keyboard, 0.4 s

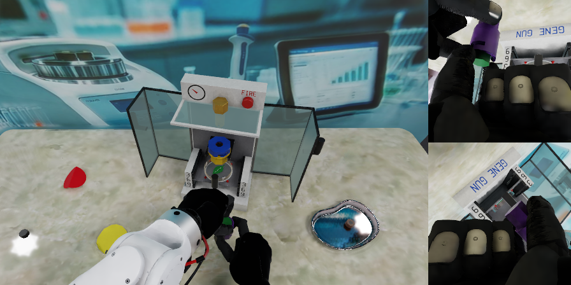R 29 603 294, -69 17 70, -71 -3 -70, 23, tips -33 -108 211, -35 -153 209, -15 -109 143, -2 -110 132, 8 -111 124. L 32 550 293, 63 77 8, -13 1 99, 17, tips -22 114 208, -23 152 206, -10 112 139, 3 112 130, 13 114 120. Camera 715, 0 72 70, 100 0 0

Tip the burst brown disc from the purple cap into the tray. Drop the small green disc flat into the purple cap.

R> x16 L> f1 z15 thumb -4 -5 2 index -4 5 2
